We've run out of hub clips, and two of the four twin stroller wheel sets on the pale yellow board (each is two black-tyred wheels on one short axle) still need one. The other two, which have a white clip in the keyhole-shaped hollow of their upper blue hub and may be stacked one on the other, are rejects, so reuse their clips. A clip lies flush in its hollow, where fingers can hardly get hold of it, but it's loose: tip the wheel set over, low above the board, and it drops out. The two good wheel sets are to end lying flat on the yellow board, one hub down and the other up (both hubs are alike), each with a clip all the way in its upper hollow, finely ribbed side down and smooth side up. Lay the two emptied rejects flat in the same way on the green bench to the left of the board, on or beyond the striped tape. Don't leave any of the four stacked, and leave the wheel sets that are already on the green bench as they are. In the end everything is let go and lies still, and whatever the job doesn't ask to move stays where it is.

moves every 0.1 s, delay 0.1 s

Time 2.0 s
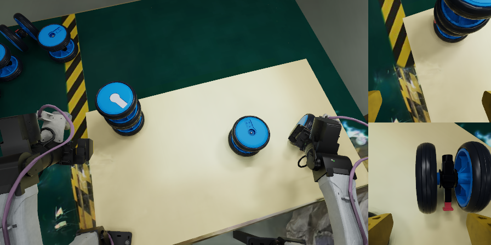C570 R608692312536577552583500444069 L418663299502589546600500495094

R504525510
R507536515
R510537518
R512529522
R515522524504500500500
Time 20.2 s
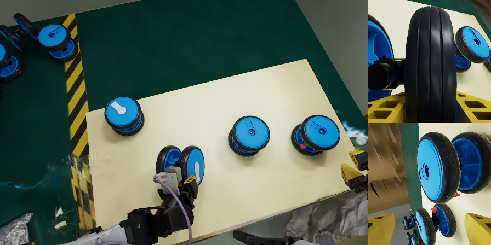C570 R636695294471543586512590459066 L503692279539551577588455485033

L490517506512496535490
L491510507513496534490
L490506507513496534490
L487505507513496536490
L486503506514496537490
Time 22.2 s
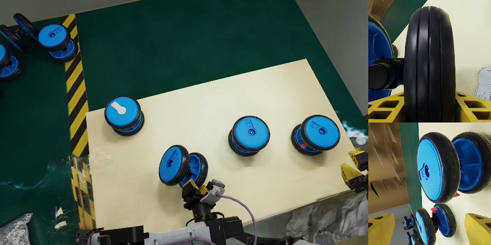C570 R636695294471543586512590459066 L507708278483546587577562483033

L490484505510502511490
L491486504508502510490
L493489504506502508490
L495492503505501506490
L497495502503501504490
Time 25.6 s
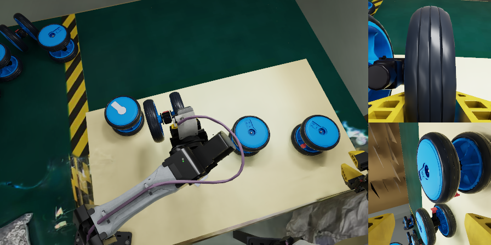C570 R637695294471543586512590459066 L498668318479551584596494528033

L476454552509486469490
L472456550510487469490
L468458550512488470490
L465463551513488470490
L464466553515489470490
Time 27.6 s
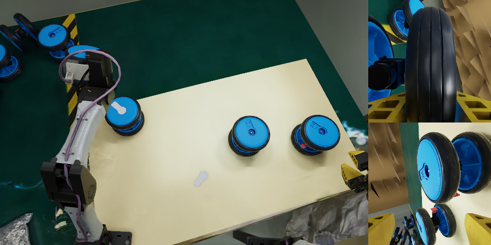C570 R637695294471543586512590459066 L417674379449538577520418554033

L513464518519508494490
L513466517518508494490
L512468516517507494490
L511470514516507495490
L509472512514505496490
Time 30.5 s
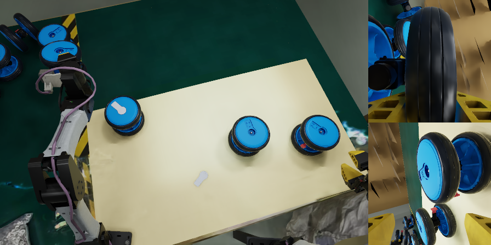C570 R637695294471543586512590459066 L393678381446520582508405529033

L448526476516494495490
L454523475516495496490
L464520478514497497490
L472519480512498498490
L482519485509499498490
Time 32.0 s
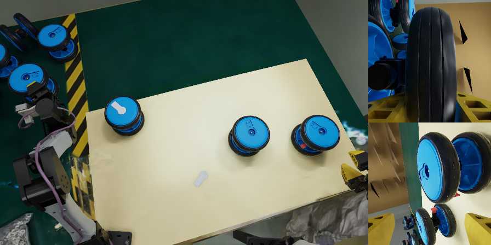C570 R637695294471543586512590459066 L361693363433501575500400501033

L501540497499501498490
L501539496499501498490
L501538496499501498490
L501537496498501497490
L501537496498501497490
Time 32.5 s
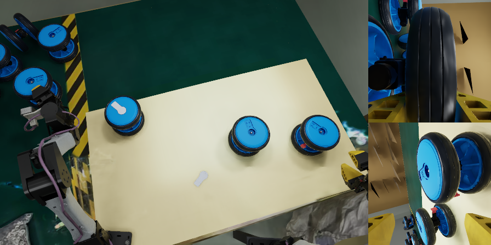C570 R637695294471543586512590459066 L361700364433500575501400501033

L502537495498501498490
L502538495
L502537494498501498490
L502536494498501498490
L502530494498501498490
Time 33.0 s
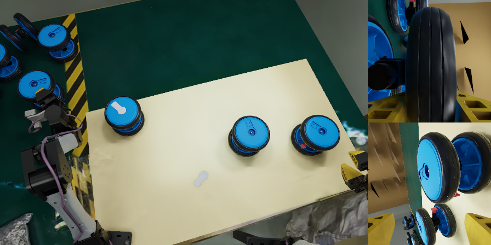C570 R637695294471543586512590459066 L361706364433500575500400501033

L502526494498501498490
L502523494498501498490
L502523494498501498490
L502523494498501497490
L502524494497501497490
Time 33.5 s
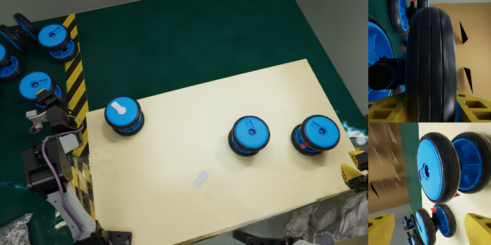C570 R637695294471543586512590459066 L361707364433499575501400500033

L502523495497501497490
L501516498498501498490
L500506499
L500504500
L500504500
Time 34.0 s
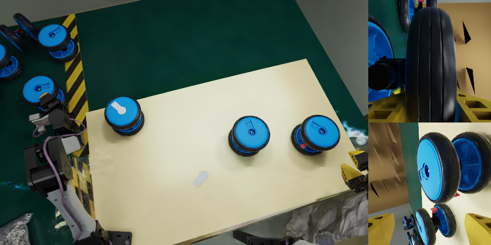C570 R637695294471543586512590459066 L361712362434502575499400501033

L500504500
L500504500
L500504500
L500503500
L500504500
L500503500
L500503500
L500503500
L500503500
L500503500
L500503500
L500503500
L500503500
L500503500
L500503500499500500524
L500503500499500500524
L500503500499500500522
L500504499
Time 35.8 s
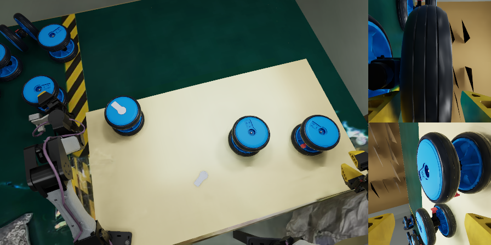C570 R637695294471543586512590459066 L361711363435501576499400500054

L499504499
L499504499
L499504499
R487502504497498502500 L507505491498499499505
R474505509494495504500 L515505483498499499505
R452509514489492507500 L524503474499500500508
R433512516485488509500 L527489470503499501506
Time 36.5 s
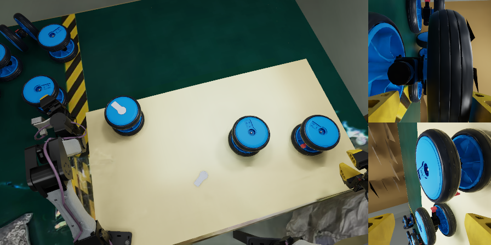C570 R634696296468544584512590457066 L363715359435504576498400503061

R419514510481487510500 L525485477499500498505
R415514504478487510500 L519475486498499497500
R415516494476488508495 L509458499497499494500
R415518486474488506495 L504455505493499491500
R417520476472489503494 L504461502488499488500
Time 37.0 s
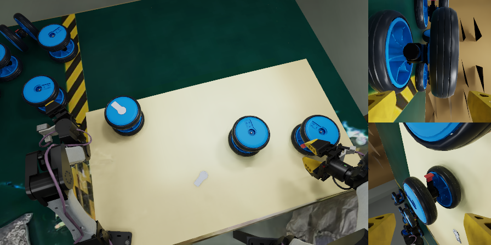C570 R601700302446556563515580441063 L371713352436511576494401509067

R420520469472489501500 L506467499484499486500
R425521459471489498500 L509475491483499486500
R429521451471489495500 L511480486483499486500
R435522443471488491494 L512485483485500488500
R439522437471488488494 L512487483487500490500
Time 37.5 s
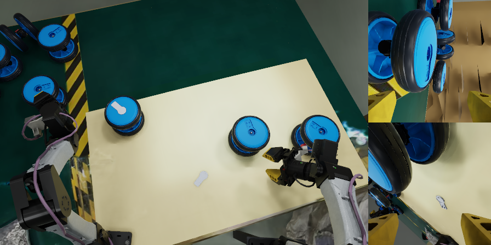C570 R568706291436571529532559425058 L371700351437531572479405523067

R442520441470487481494 L512487485490500492500
R442518446470485475500 L510485488493500494500
R442514474476487472500 L509484492497500496500
R443511501482490472500 L507483496
R450513517489495475500 L506481498
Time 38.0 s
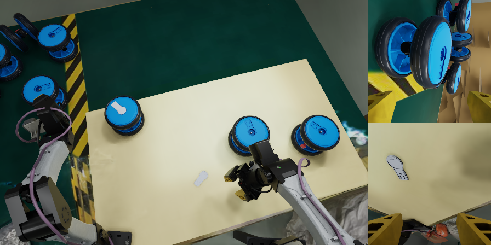C570 R538712274453587487564523427051 L373701346440545566471411535067

R456515517493497478500 L506479500
R468515508495499482500 L505477501504501500500
R474514503496499484500 L505476502504501501500
R484512498497499487500 L504478502504501501500
R489510496497499489500 L502485502503500501500
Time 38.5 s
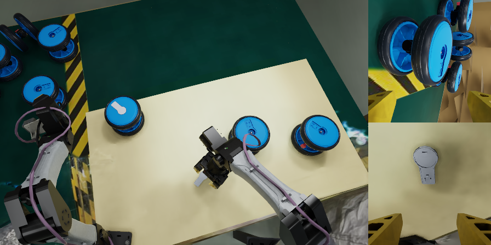C570 R517717282471593478572507431051 L374698346441546566470411535067

R498507494497500491500 L501496500
R503504493498501493500 L500503499
R506503493498501494500 L499505499
R507502492498500494500 L499504499
R506502492498500495500 L499503499
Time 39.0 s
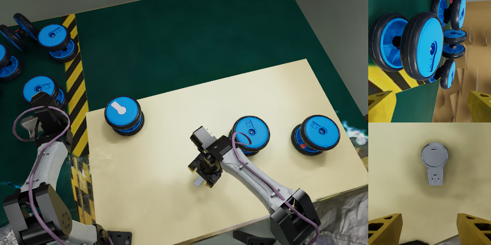C570 R514719282475594478573503431051 L375695346441544568471410533067

R506502492498500495500 L499503499
R505502493498500496500 L499503499
R504502495498500497500 L499503499
R503501497 L499503499
R502501498 L499503499
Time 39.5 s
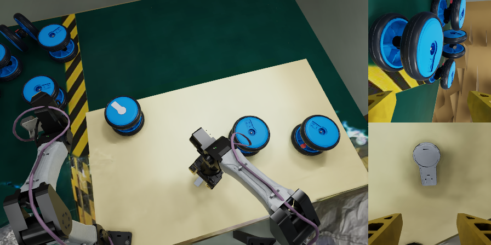C570 R515719281478595477573500431051 L375695346441544568471410533067

L499503499
L499503499
L499503500
L500503500
L500503500
L500503500
L500503500
L500503500
L500502500
L500502500
L500502500
L500502500
L500502500
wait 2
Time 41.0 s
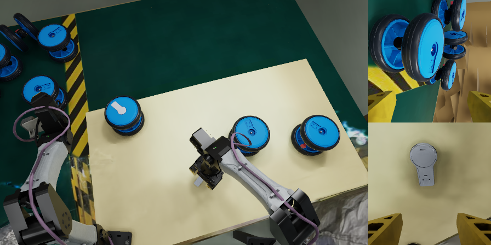C570 R516719280479595476573499431051 L375695346440544567471410533067

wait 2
R499512501497498503500
R498524502493496506500
R497532502491496508500
R496531503490496511500
R496521504494497511500
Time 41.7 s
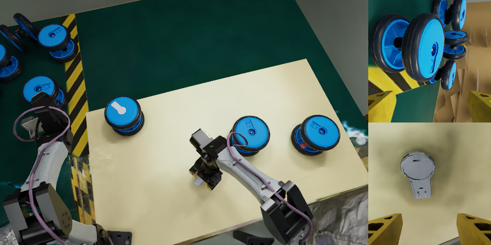C570 R516727279479592468575494434051 L375695346440544567471410533067

R494512505497498511500
R494508504499498509500
R494508504499499507500
R496509504500499506500
R497509503500500505500
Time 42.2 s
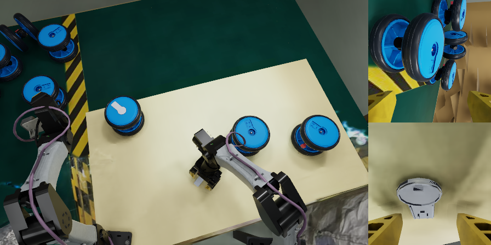C570 R516733280474589463576496436051 L375695346440544567471410533067

R498504503500500504500
R498503504500500503500
R498503504
R499502504
R499503503
R499503503
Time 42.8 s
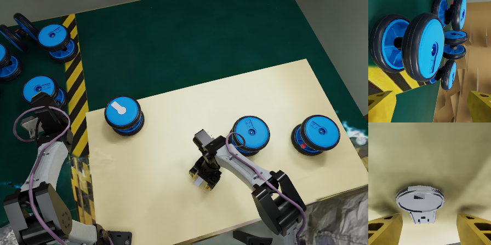C570 R515735279472589463577497436051 L375695346440544567471410533067

R499502503
R499502503
R500502503
R500502503
R500502503
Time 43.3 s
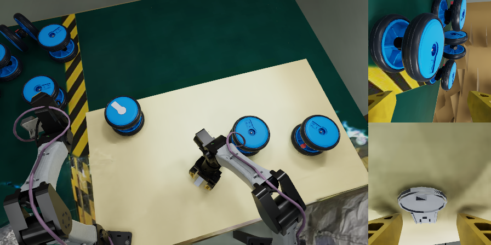C570 R515735280470588462577498436051 L375695346440544567471410533067

R500502502
R500502503502500500495
R500502503501500499495
R501502501501501499492
R501501500500501499492
R502501500500500499492
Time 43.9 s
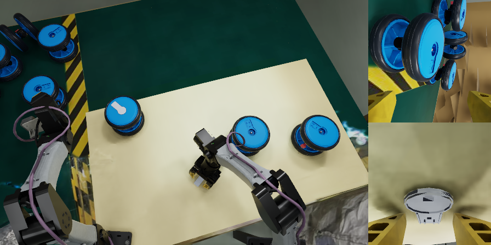C570 R514735280469587463577500436044 L375695346440544567471410533067

R503501500500500498492
R503501499500500498492
R503501499500500498492
R503501499500500498492
R503501499500500498492
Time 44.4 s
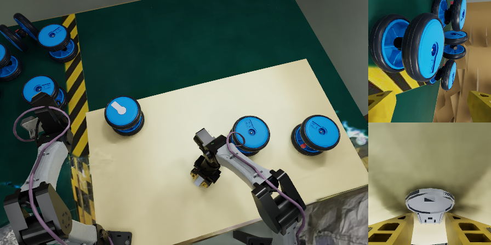C570 R514735281469587463577500436029 L375695346440544567471410533067

R502488499500500498492
R501475499500500498492
R500460505507496497492
R497445511514491498495
R494438520524485498495
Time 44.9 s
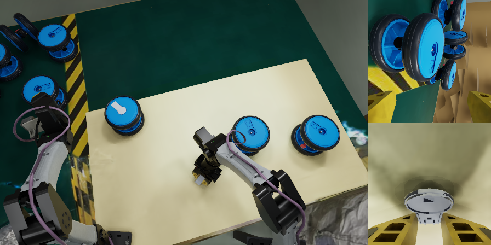C570 R515733283473590465577498437021 L375695346440544567471410533067

R491434523532479497506
R491439526537477496500
R493445528538477494500
R494453532540478493500
R491456537543479493500
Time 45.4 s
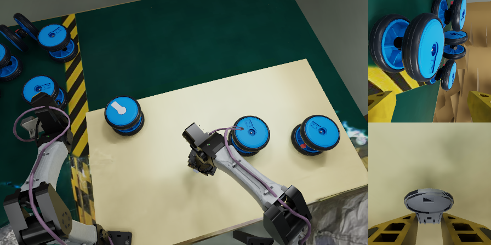C570 R513718292486599495590511458021 L375695346440544567471410533067

R487457539546480493500
R486457539547481493500
R486458537548484492500
R486456537549487493500
R487452533551491493500
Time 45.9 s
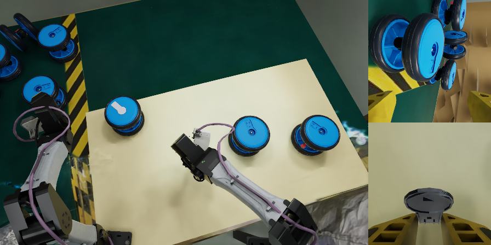C570 R510714303497592540599509488021 L375695346440544567471410533067

R486448531552493494500
R488448525553498495500
R490449520553502496500
R495459511549506499500
R498466504546509501500
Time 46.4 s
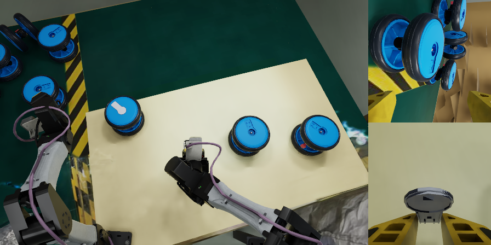C570 R509713308505559580600492499021 L375695346440544567471410533067

R505480497540512504500
R509494491535513505500
R515499486528513507500
R517496484525512509500
R515489485521511512500
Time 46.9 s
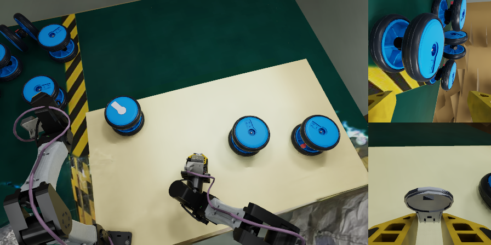C570 R516720304518524595598485486021 L375695346440544567471410533067

R513489486518509512500
R508494490514507511500
R504501493511504510500
R498502496508502509500
R495501498506500509500
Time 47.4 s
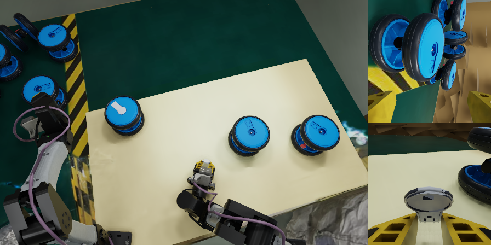C570 R522725299526511596596490475021 L375695346440544567471410533067

R492493499505499509500
R491489500504499508500
R491488500503498506500
R491489500503498506500
R491489500502498506500
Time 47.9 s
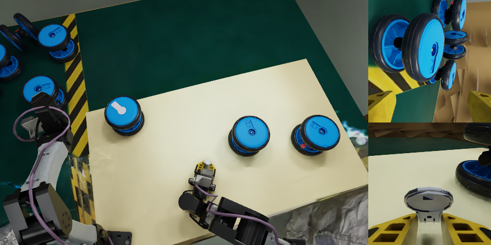C570 R523728299528509596596494472021 L375695346440544567471410533067

R491490500502498505500
R492491500502498504500
R493491501502498504500
R494491501502499504500
R495493502501499503500
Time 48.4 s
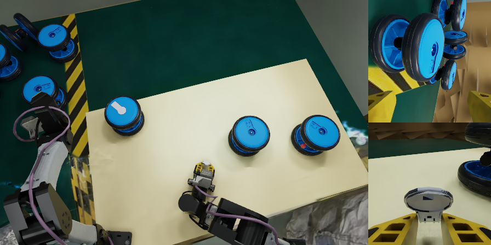C570 R522727298527508596596496473021 L375695346440544567471410533067

R496494501
R497496501
hold
hold
R500502500
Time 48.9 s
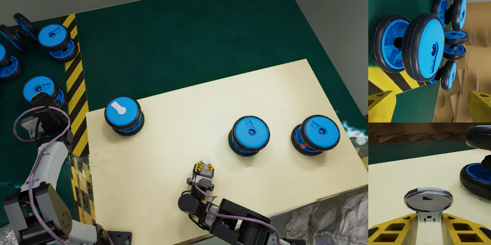C570 R521725299526507596596499474021 L375695346440544567471410533067

R500502500
hold
hold
hold
hold
hold
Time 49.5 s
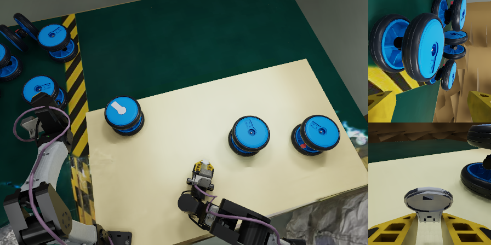C570 R521725299526508596597498474021 L375695346440544567471410533067

R501500500500500500533
R501500500500500500533
R501500500500500500519
hold
R499489501
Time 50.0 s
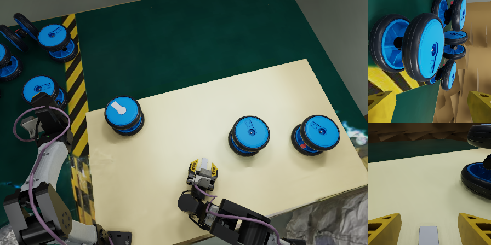C570 R521725299526508596597498474053 L375695346440544567471410533067

R498478502
R489475511495496499500
R481480520491493497500
R474494529483489496500
R474506534477487494500
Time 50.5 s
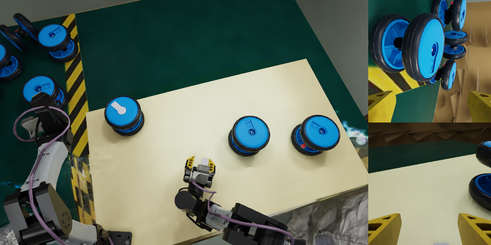C570 R517716301522510597598500478053 L375695346440544567471410533067

R481519531469487495500
R486527525464487496500
R495533514458490499500
R503536504454493501500
R512533491452498503500
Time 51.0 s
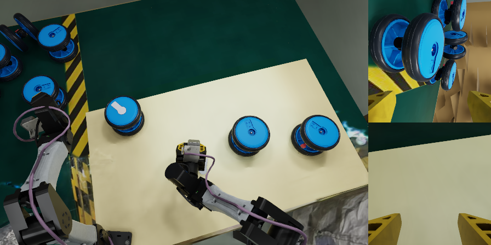C570 R508718315507544590600496494053 L375695346440544567471410533067

R519528481451502504500
R524520470452506505500
R527512464453509506500
R527505460457511505500
R526499459461512504500
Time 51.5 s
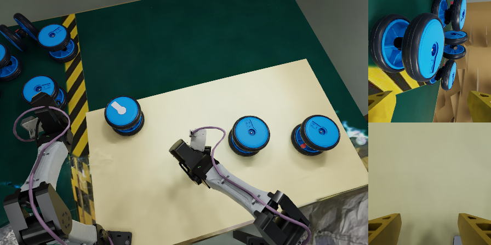C570 R513723311504584554600501491053 L375695346440544567471410533067

R523496462468512503500
R521494465472511502500
R518495472478509501500
R514493479483508500500
R510495486489505500500
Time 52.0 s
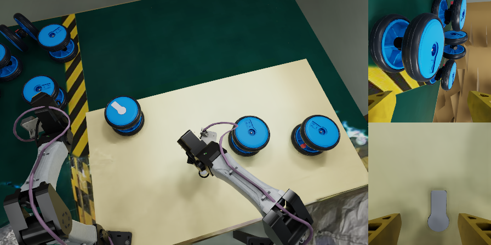C570 R518721301504597522598501478053 L375695346440544567471410533067

R507496491493504499500
R507498495496503499500
R506498499498502499500
R505498500
R505498501
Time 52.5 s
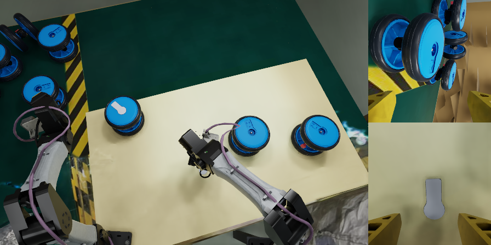C570 R519721298504599516597500475053 L375695346440544567471410533067

R505497501
R503497501
R501498501
hold
hold
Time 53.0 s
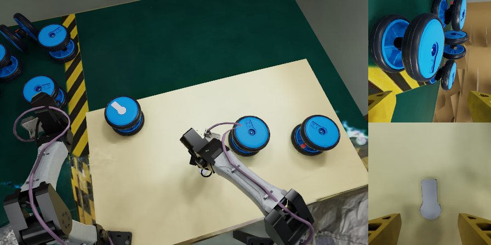C570 R521720298505599515597499474053 L375695346440544567471410533067

hold
R499511500
R500524500500498500500
R500533499
R501539497499497499500
R500535499500497500500
R499532500500497500500
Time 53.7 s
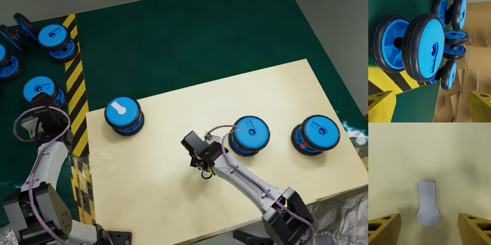C570 R521725297505599515597499474053 L375695346440544567471410533067

R499530500499497499500
R499529499498497499500
R501531498498497498500
R503532496497498497500
R503528496497498497500
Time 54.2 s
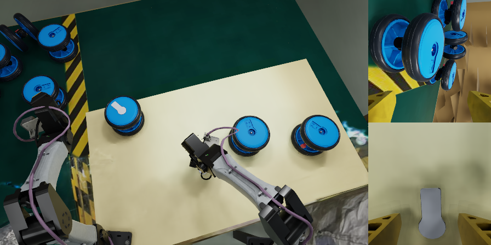C570 R520730298503598518597502475053 L375695346440544567471410533067

R503523496497498497500
R503520496497498497500
R504520495497498497500
R504520495497498497500
R504520495497498497500
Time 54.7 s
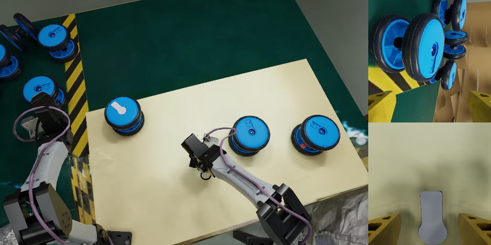C570 R520732299502598518597502475053 L375695346440544567471410533067

R504517495497498497500
R502510497
R501505499
R501505499
R501505499499500499495
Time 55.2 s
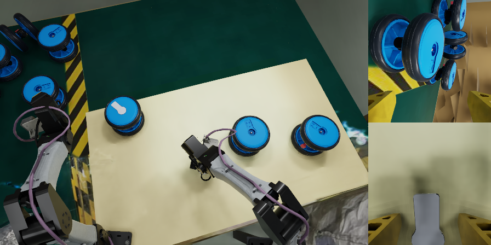C570 R521735298504599516597500477053 L375695346440544567471410533067

R501505499499500499495
R501505498499500499492
R501505498499500499492
R502505498499500499492
R502505498499500499492
